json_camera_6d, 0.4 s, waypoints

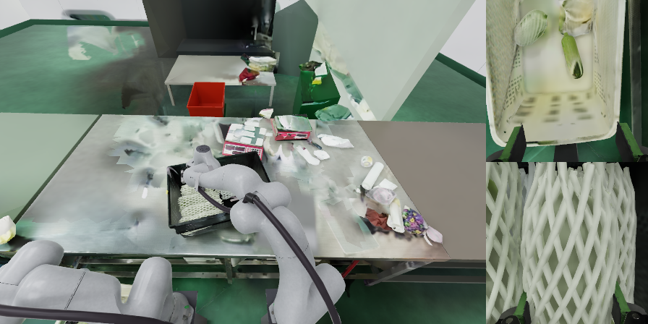R -261 160 1197, -20 66 72, -27 -75 61, 72. L -804 753 1001, -17 65 74, 8 -74 66, 88. Camera 1099, 2 -67 -74
{"right": {"position": [-0.261, 0.160, 1.197], "rotation": [-0.942, 0.075, -0.328, -0.271, -0.748, 0.606], "gripper": 0.072}, "left": {"position": [-0.804, 0.753, 1.001], "rotation": [-0.982, -0.175, -0.072, 0.083, -0.743, 0.664], "gripper": 0.088}}

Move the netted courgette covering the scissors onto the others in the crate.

{"right": {"position": [-0.268, 0.162, 1.202], "rotation": [-0.941, 0.088, -0.325, -0.279, -0.746, 0.605], "gripper": 0.083}, "left": {"position": [-0.804, 0.753, 1.001], "rotation": [-0.982, -0.175, -0.072, 0.083, -0.743, 0.664], "gripper": 0.088}}
